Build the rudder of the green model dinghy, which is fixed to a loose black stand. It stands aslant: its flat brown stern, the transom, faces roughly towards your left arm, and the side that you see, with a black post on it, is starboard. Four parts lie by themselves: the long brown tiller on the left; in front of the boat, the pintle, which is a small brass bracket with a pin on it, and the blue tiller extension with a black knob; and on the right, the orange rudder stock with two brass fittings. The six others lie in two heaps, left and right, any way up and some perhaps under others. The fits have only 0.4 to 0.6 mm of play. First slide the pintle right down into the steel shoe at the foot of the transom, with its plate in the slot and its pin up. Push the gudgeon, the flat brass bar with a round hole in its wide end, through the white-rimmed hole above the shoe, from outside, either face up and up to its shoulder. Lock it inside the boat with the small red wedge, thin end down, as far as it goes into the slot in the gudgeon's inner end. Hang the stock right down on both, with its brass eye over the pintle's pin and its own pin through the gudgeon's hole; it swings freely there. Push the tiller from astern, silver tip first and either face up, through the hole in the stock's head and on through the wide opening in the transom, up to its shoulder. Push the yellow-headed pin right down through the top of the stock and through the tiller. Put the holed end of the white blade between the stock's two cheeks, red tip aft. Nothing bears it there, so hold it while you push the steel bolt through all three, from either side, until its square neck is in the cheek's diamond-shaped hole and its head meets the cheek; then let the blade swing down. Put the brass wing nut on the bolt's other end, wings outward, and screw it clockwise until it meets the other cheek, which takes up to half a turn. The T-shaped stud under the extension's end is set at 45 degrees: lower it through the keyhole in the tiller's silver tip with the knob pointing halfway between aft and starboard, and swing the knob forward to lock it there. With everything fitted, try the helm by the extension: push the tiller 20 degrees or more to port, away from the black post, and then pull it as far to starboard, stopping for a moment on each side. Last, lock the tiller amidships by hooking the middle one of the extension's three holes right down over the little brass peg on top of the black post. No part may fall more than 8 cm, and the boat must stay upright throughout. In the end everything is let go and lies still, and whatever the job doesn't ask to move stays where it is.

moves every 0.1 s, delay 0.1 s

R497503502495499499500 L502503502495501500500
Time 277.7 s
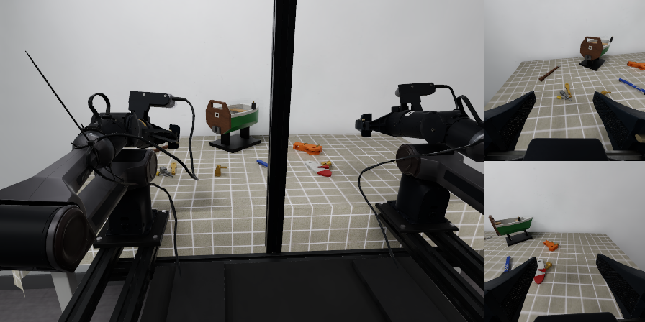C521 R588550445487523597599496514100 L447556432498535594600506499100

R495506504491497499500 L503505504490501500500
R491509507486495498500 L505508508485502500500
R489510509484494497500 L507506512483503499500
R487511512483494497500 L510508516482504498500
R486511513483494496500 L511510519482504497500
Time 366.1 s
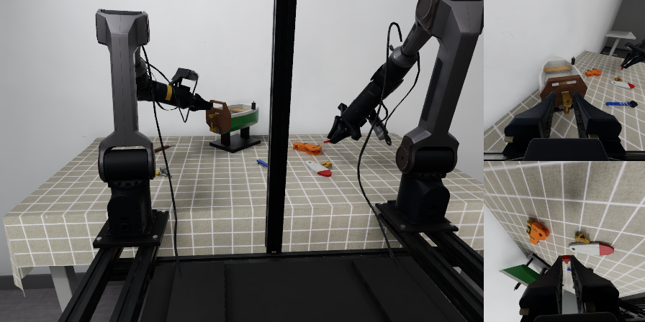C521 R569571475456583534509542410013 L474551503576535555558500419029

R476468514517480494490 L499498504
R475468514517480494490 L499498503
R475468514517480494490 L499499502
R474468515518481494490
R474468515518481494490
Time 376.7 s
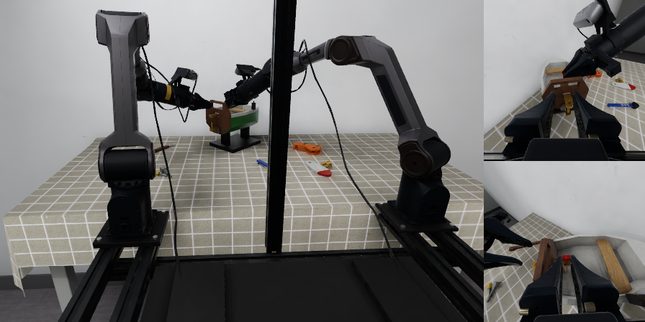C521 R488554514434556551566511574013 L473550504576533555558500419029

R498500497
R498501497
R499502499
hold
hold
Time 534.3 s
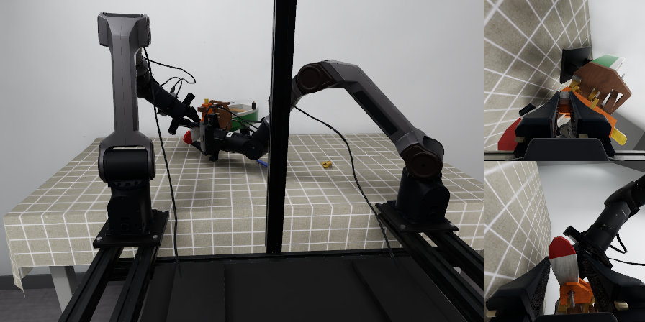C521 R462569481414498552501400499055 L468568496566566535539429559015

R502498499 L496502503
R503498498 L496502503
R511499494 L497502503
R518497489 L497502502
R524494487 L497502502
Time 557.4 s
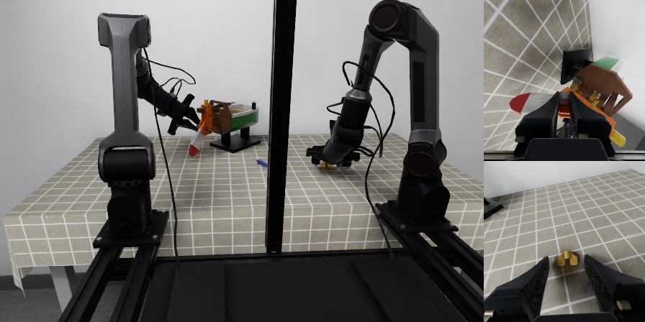C521 R566588469505563577599506489058 L467569497566567535539430559015

R501508504
R502507503
R502505502
R502504501
R502503501
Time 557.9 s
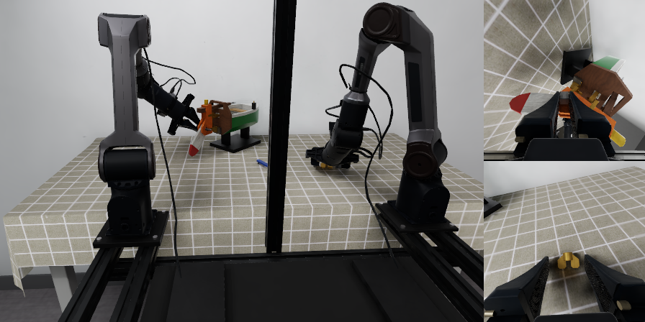C521 R566590471504563577599507489058 L467569497566567535539430559015

R502503500
R502503500
R502503500
R502502500
hold
R501500500500500500460
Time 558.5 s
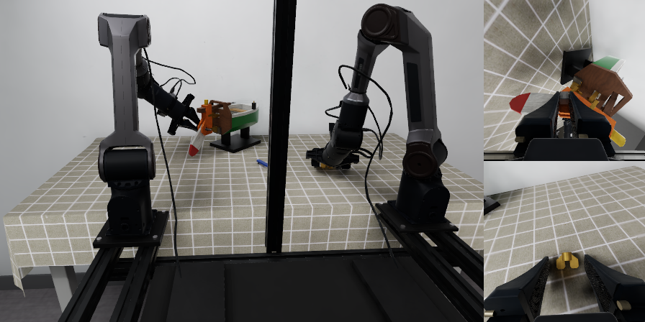C521 R566591471505564577599506489058 L467569497566567535539430559015

R500500500500500500460
R500500500500500500460
R500500499500500500466
R500500500500500500466
R500500500500500500466
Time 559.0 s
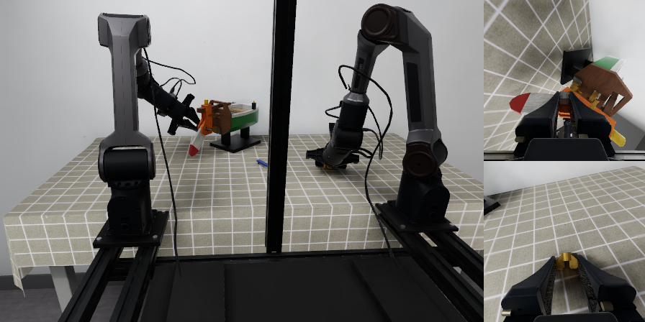C521 R566590471505564577599506489036 L467569497566567535539430559015

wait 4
R500495500
R499490500
R494486500499498502490
R489485500498497505490
R477484502497493508490
R469483504496490511490
R462482505495487511490
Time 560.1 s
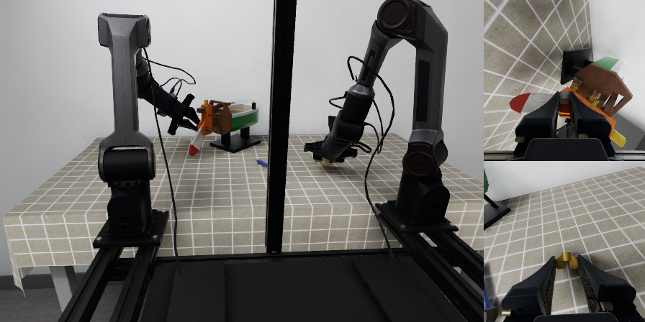C521 R562585472498564577599511493036 L467569497566567535539430559015

R457481506495484510490
R462483504496486508490
R461484504496485506490
R459483504495483505490
R462484504496484504490
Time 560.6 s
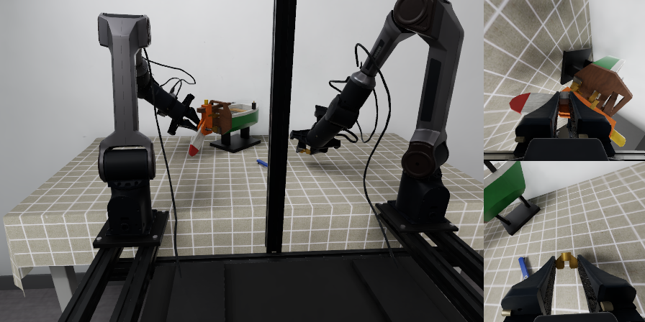C521 R547579474477567570597524509036 L467569497566567535539430559015

R461483504496482502490
R459484504496481501490
R464486503496483500490
R464489501496482498490
R462491501496480497490
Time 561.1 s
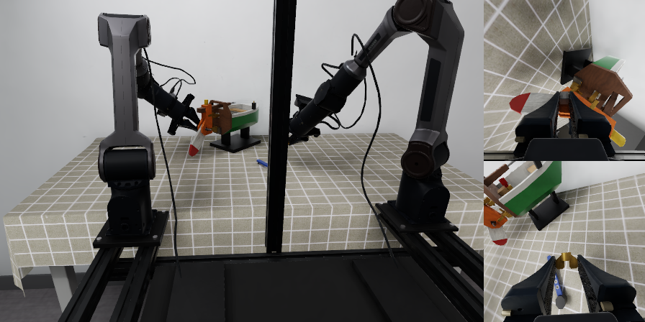C521 R531573477460569560591528529036 L467569497566567535539430559015

R467492500497483497490
R465492501498482495490
R462492502498480494490
R469494500498484495490
R468494499498483493490
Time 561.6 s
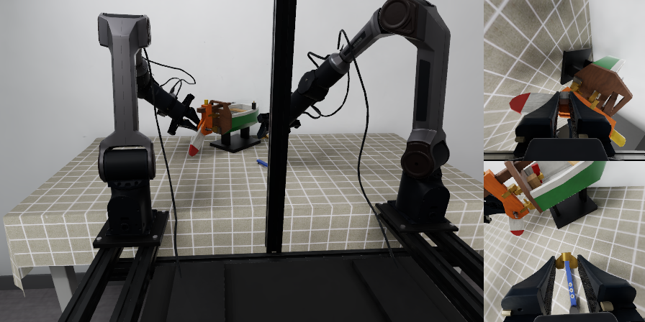C521 R517570479450573547583525549036 L467569497566567535539430559015

R463494500498481492490
R470495498499485493490
R470496498500484492490
R466496499500482491490
R463496500501482490490
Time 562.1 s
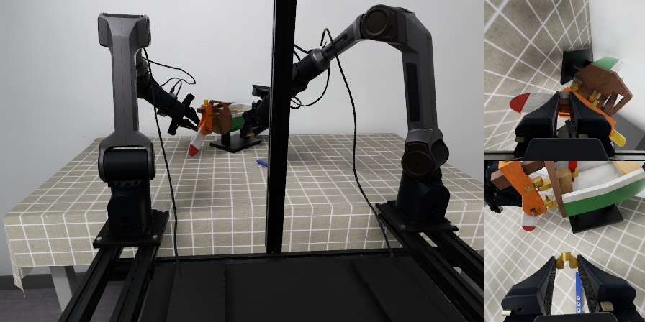C521 R504569481449578536573518566036 L467569497566567535539430559015

R464496499502482490490
R470497498502485490490
R474498498502487491490
R478498499502489492490
R481498499502491493490
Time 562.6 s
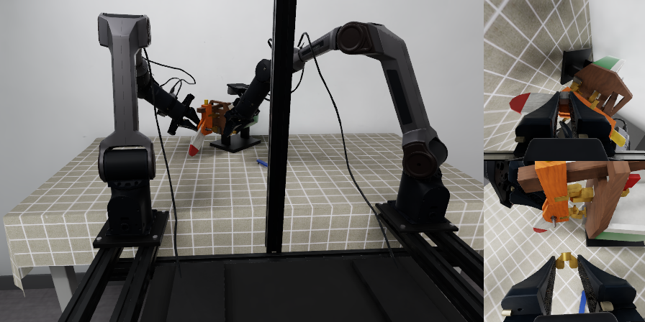C521 R491568483452583528560508580036 L467569497566567535539430559015

R487498498502493495490
R489497498501495497490
R490496499500497498490
R490495500500497498490
R491495499
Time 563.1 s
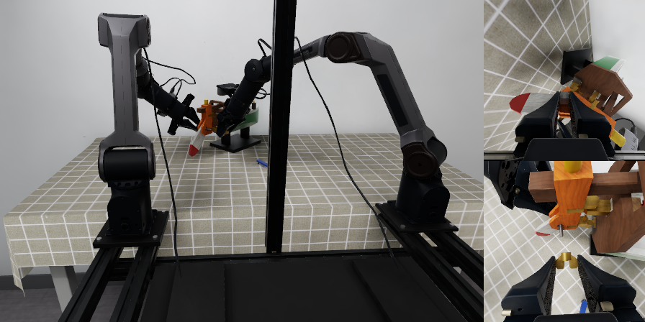C521 R485569485454585527555503583036 L467569497566567535539430559015

R492496499
R492496499
R492495500
R494495498
R496495497
